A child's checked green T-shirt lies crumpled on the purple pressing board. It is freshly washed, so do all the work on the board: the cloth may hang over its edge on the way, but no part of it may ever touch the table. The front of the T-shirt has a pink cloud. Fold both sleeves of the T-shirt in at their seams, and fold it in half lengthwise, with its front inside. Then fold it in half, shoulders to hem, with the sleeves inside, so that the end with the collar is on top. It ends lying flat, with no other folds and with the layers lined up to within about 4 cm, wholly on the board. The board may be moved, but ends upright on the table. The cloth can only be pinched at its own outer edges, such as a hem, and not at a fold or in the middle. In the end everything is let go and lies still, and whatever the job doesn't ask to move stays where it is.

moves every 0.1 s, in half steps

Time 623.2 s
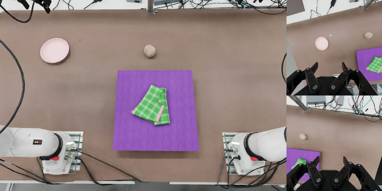C572 R613649403500600502600500509089e634596287 L387644393494600501598506479089e379593275

R482512481500494500500 L517512485501510496500
R464524459500488500500 L531522471503518490500
R448536441500482500500 L546532458504526485500
R455528441500482500500 L543526455504524485500
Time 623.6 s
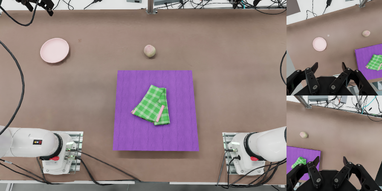C572 R607653400500600500599500513089e634595285 L390648391497600501596503473089e379592274

R457524432503480500492 L545526446505526484500
R460524428503478500492 L549526442506528482500
R455528421503476500493 L555530437508530481500
R465522434504480498500 L544524445508524483500
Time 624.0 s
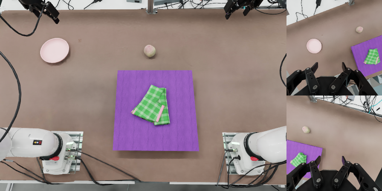C572 R599658392499600499598501522081e634594279 L397652385505600502592496461089e379591267

R464526433504480498500 L545526444508526483500
R462528432504480498500 L548526443509528482500
R459532426504476498500 L553530440509530479500
R469524440504480498500 L543524450506524482500
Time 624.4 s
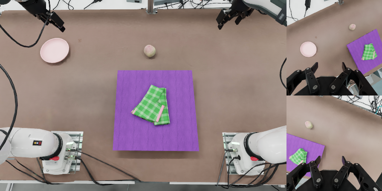C572 R592663383500600499595501530082e634592273 L403657379512599502586491450089e379591260

R467524438504480498492 L542524447506524482500
R465526434503480500492 L545526446508526481500
R458530428504476501493 L552530444509530479500
R468524441504480501500 L541522451509524482500
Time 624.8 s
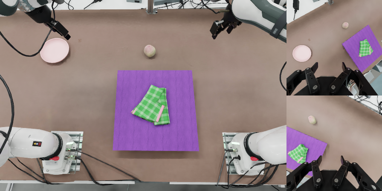C572 R585668375500600499592500539074e635592268 L409661373519598501578486440089e378591255

R464524436504480501500 L541522448508526481495
R461526433504480501500 L545522446509526479495
R455530428503478502500 L552526441509530476495
R463522440503480502500 L541522451509524482500
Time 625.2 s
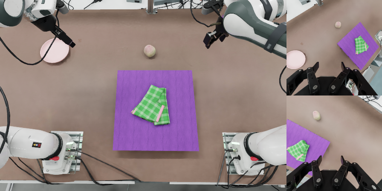C572 R579673367501600499589499546074e636591264 L415666367527596500569481430084e377592250

R461524436503480502492 L543522450509524482500
R460524435503480502492 L547522448508526481500
R450528427502478504492 L553526443509530476500
R462522439502482504500 L543520452508524481500
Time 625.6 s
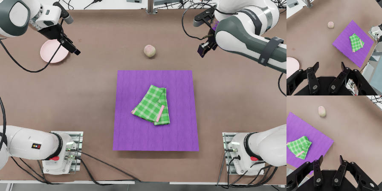C572 R572677359502600500584498554066e636591261 L422670361533594497558477422084e375592247

R459522436502480504500 L543520452508524481500
R455524434501480506500 L545520449509524479500
R449528426499478504500 L552522444510528477500
R459520436499482504500 L543518452509522482500
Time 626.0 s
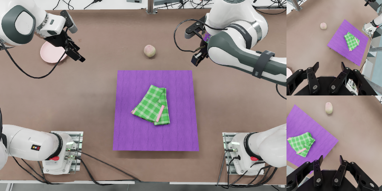C572 R566682352503600500580498561066e636591260 L427674356539592494547475416084e374592245

R457522435501482506493 L543518450508524481500
R454522436501480506493 L545520449509524479500
R449528429499478507493 L551522446509528476500
R460520438501482506500 L540518455509522479500
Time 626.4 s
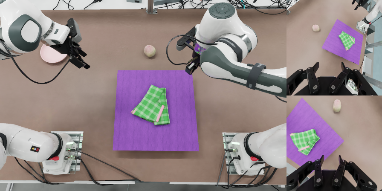C572 R558687343503600500573498568059e635591258 L434679349545589490533473410084e372593243

R459522436501482506500 L543518452509522479500
R457522435501482506500 L544518451509524479500
R449526429499478507500 L552522444509528476500
R460520440498482506500 L542516454508522481500
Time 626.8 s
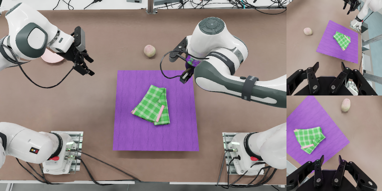C572 R552691336503600500568498574059e635591258 L439683344549586486521472406084e371593243

R458524441499482504493 L528506468507514485500
R453526440499482504493 L514496483506506489500
R444532432499478504493 L507488491505502491500
R454528443496482505500 L508486493506500492500
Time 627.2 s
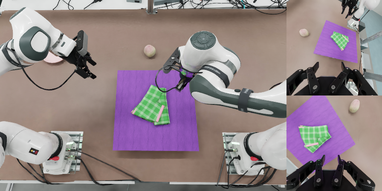C572 R545696326502600502560497580052e634591257 L442685341551584483515472405084e370593243

R449532442496482505500 L508486493506500492500
R446536442496482505500 L506490492505500494500
R439540436496480505500 L502494491
R448534446495482503500 L499498494
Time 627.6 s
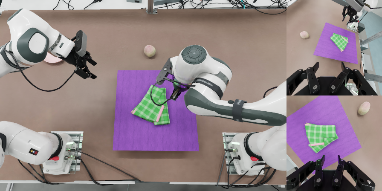C572 R538700318502600502552498585052e632591258 L442684340554583485514474405084e369593241

R447536445495482503493
R444536442496482502493
R436540436496480502493 L502502504
R447530448496484502500 L502502504
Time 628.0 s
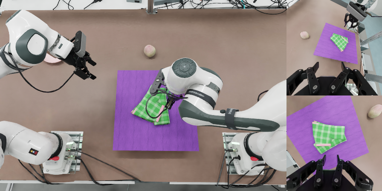C572 R532705311501600501545499589045e629592260 L442684340554583486514474404084e368594240

R444532448498484503500 L502502504
R441530448499482502500 L502502504
R435532446499482502500 L502502504
R444528455500484500500 L502502504
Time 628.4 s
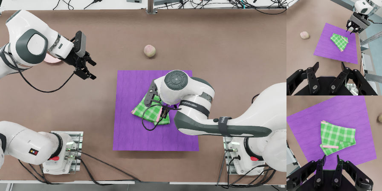C572 R524710300500600500536500593045e625592262 L442684340554583486514474404084e368594240

R447526463500486500493 L502502504
R454524471501488498493 L502502504
R456520475503490500493 L502502504
R459518478503492500500 L502502504
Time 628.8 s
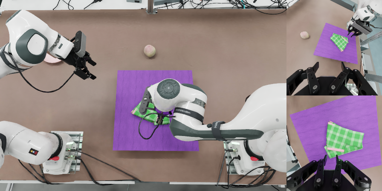C572 R519714295500600499530501596038e621593265 L442684340554583485514474404084e368594240

R464514481502494501500 L502500504
R468510485
R472508488503496500500 L503498502
R473508489 L503498502
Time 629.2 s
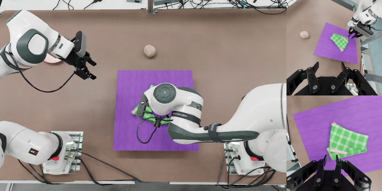C572 R517716292500600499526501596038e619594266 L442684340554583485514474405084e369594241

R473508489 L503496502
R474508487503498500500
R478506493
R480504497
